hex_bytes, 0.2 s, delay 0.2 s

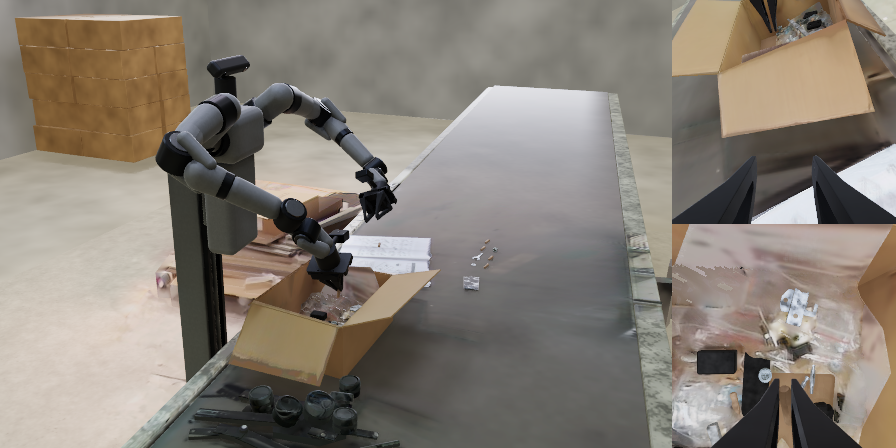R 7 715 1506, 26 90 36, 92 -13 -36, 7. L 105 647 1831, -25 40 -88, -83 38 40, 35. Camera 839, 0 34 94, 100 0 0

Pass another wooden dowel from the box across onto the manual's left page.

94E7DD81D790999790FFF8427DE88182691384D9A8
